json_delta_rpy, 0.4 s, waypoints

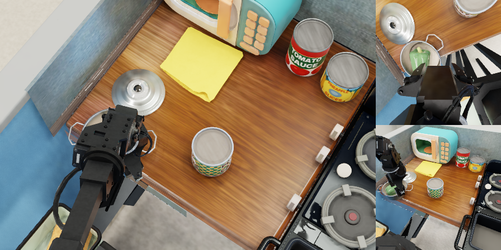R 185 109 66, 7 15 -99, -40 -90 -17, 50. Camera 1 -142 840, 33 24 -91, 58 -81 0

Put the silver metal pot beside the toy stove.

{"arm": {"position": {"x": -1.6, "y": -3.9, "z": -7.3}, "rotation": {"roll": 0.9, "pitch": -0.2, "yaw": -0.5}, "grip": 0.89}}
